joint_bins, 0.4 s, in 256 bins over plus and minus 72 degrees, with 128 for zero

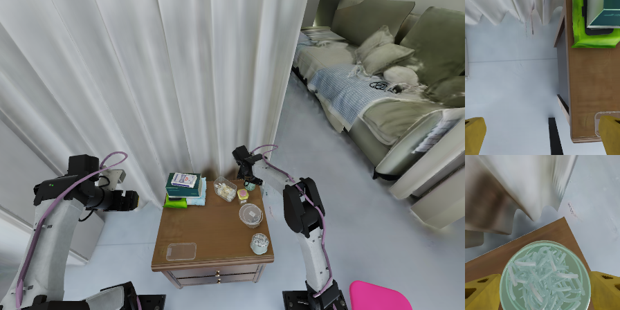R joints 27 128 107 -48 22 44, 486 -128 77, 46 -18 -87, -36 -93 0, 64. L joints 13 71 78 -73 6 12, 262 352 239, 42 0 -91, 0 -100 0, 85. Camera -89 -11 822, 70 -3 -71, -2 -100 2

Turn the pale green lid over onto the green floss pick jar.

128 128 128 129 129 129 137 128 128 128 128 128 128 230
